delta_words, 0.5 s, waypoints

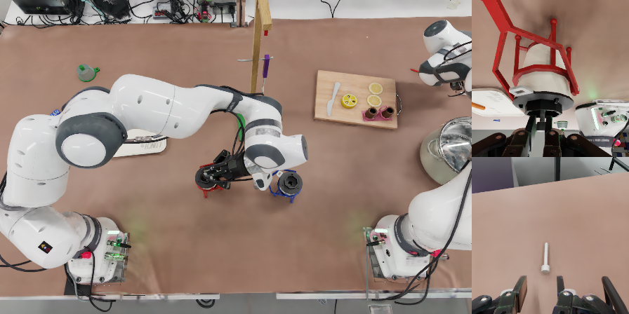R 907 985 693, 69 71 -15, -21 0 -98, 36. L -101 897 280, -78 62 -1, 1 0 -100, 12. Camera 1045, -1 93 36, 100 1 0

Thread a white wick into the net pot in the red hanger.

R right 14 down 15 near 3 close 1 L right 2 up 5 ccw 1 open 16
